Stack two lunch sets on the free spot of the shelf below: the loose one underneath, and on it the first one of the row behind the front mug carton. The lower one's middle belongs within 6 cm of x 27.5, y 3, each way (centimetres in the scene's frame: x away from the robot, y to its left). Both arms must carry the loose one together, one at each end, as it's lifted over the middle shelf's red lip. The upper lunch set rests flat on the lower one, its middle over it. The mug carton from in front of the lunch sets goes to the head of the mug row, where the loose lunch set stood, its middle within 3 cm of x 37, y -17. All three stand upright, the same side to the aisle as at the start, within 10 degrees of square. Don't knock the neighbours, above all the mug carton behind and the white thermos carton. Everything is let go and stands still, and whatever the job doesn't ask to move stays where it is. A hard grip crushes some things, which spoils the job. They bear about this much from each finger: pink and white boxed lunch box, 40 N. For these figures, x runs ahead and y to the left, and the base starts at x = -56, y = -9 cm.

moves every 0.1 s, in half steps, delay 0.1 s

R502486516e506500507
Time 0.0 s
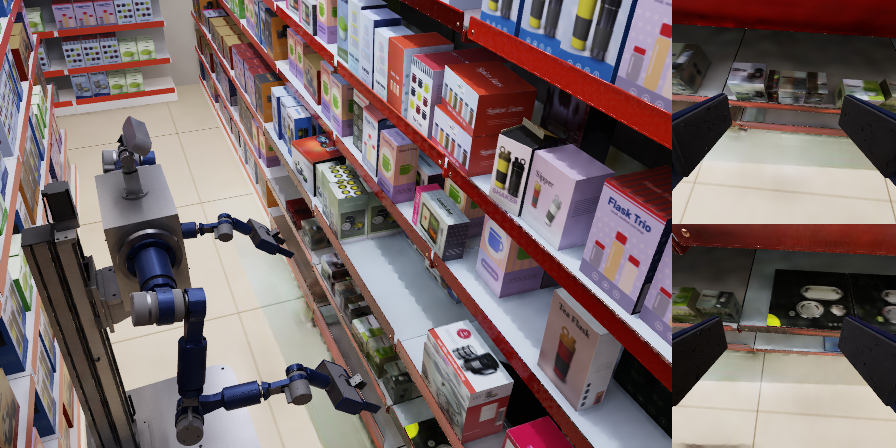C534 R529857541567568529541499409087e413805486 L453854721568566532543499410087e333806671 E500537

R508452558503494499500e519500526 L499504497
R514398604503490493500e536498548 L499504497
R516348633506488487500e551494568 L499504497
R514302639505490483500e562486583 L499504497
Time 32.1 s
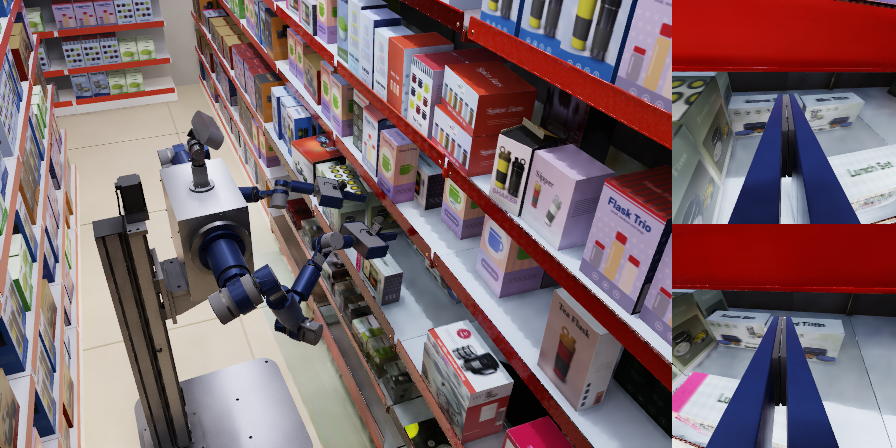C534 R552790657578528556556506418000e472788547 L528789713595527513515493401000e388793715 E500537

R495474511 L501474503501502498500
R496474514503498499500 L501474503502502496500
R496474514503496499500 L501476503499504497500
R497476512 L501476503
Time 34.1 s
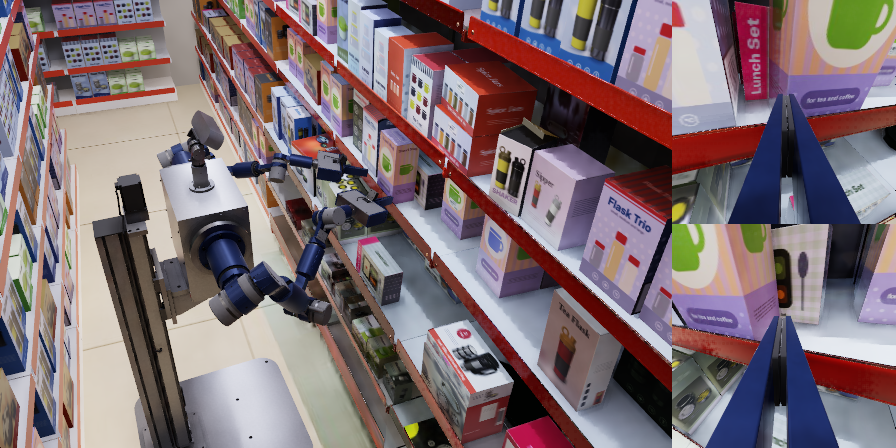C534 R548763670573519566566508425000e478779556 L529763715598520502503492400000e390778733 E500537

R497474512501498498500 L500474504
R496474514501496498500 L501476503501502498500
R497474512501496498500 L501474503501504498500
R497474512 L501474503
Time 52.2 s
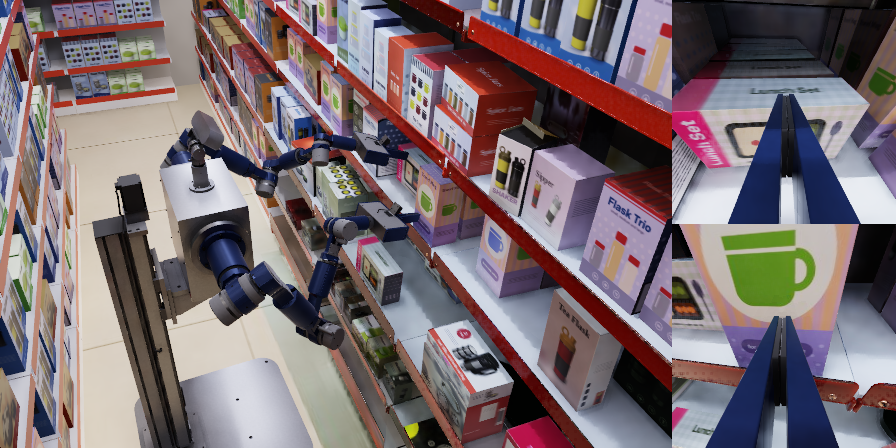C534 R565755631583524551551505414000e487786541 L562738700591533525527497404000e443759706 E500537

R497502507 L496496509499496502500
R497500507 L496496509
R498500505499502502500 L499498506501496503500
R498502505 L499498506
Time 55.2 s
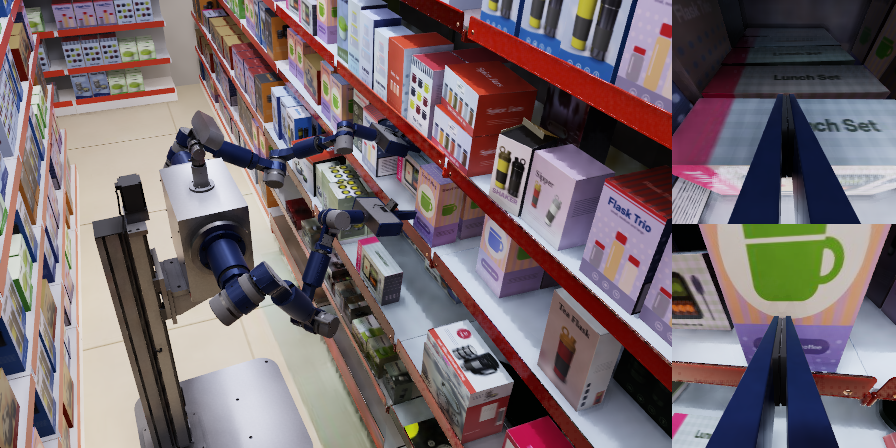C534 R563756636586525545546504411000e483783548 L575739713584542533537500407000e451745700 E500537

L524500510499500502500
L526500511498500504500
L526498511
L526496511499500502500
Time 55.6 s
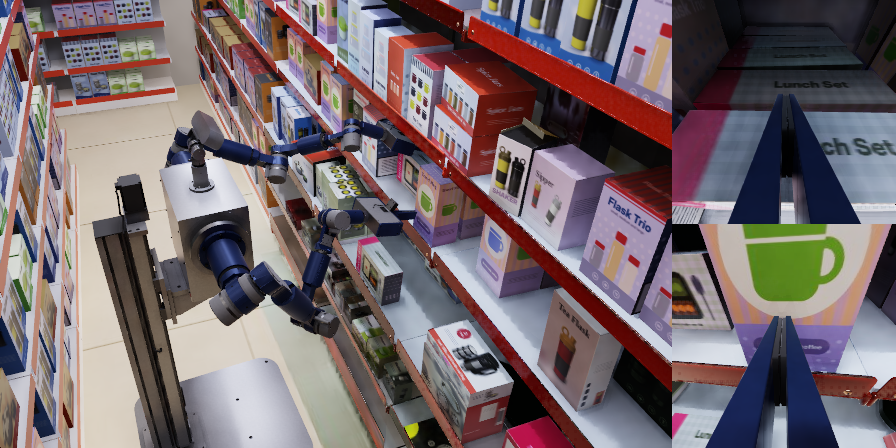C534 R563756636586525545546504411000e483783548 L580739715583544533538499407000e453739698 E500537

L520500509e511474474
L519500506499498502500e509474474
L523508508
L525506509
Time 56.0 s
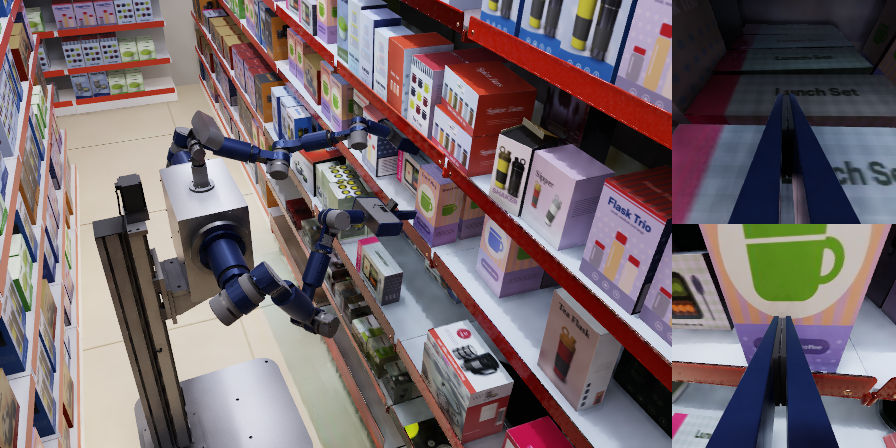C534 R563756636586525545546504411000e483783548 L585740718582546534538500408000e455733693 E500537

L515504505
L504510500
L500522500
L500522500e501508494
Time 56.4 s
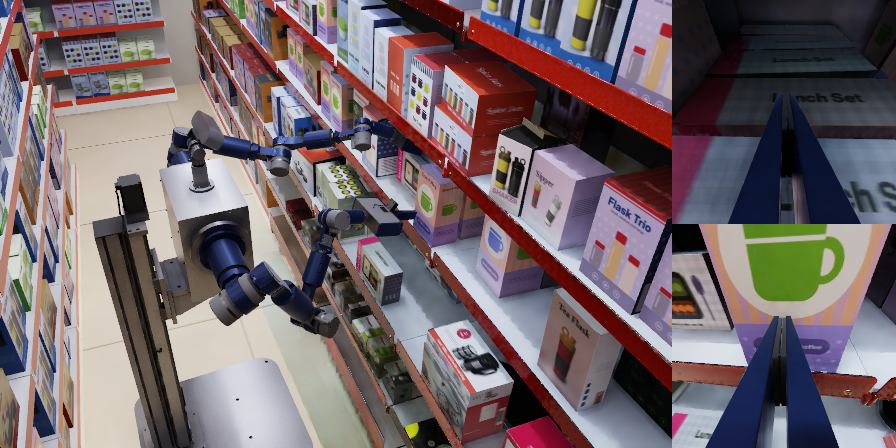C534 R563756636586525545546504411000e483783548 L588741718582546534538499407000e456729692 E500537

L500520496e501510492
Re504504506 L499522493
Re505510509 L497516488
R500508500 L495510481
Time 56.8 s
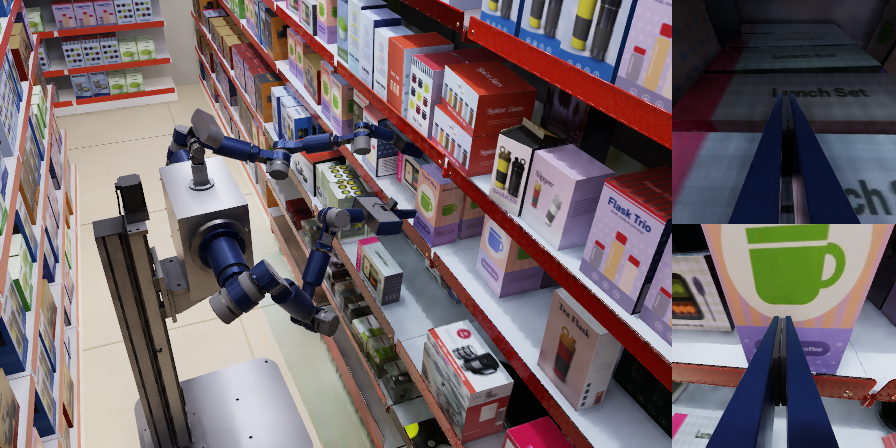C534 R563755636586525545546503411000e483782548 L588743719583544534538500408000e455733691 E500537

L495508476
L495510476
L495512476
L495510476
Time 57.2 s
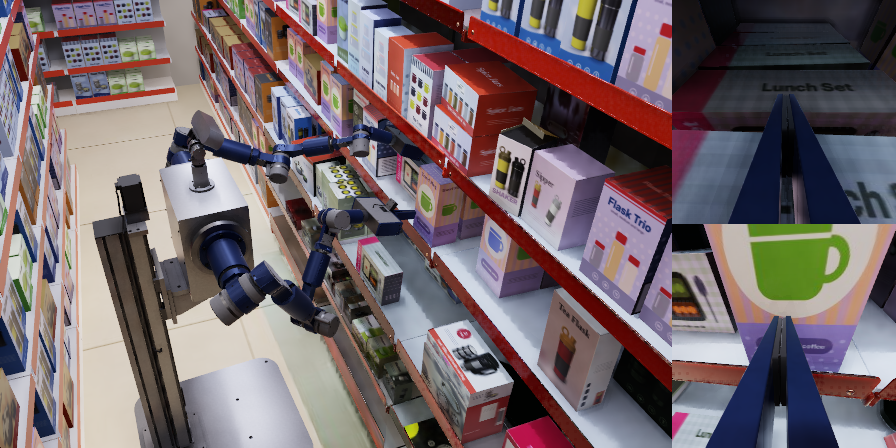C534 R563756636585526545546504411000e483783549 L587743715583544535538500408000e455735690 E500537

L495510476
L495510476
L495510476
L495510476
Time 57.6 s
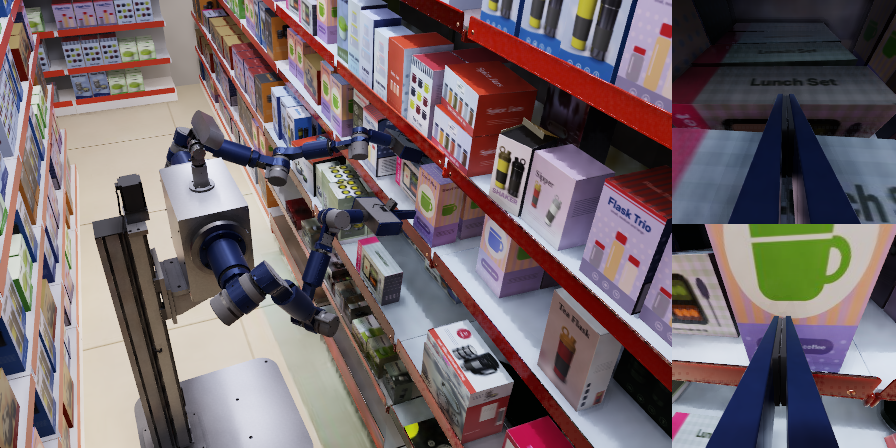C534 R563756637585526545546504411000e483783549 L586743711583543535539500408000e455737689 E500537

L495508476
L494510473e503508479
L496510474e502508477
L495510476
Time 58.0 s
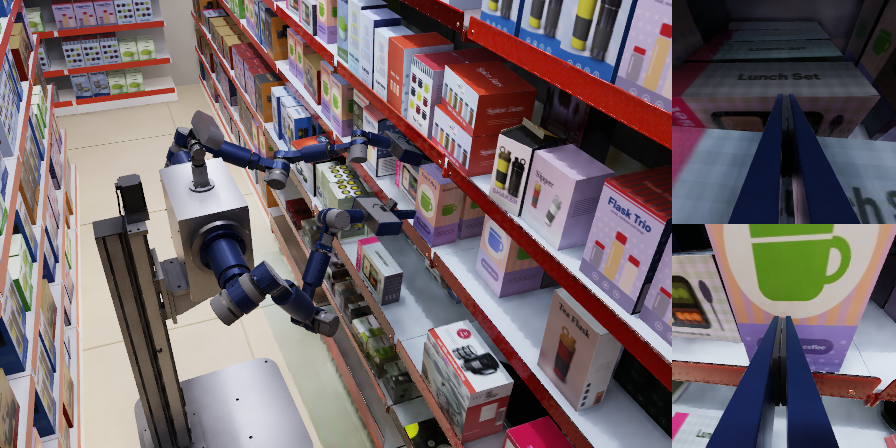C534 R563756637585525545546504411000e483783549 L585743706583543535539501408000e455739686 E500537

L494510484
L492510492
L488510503
L486510511
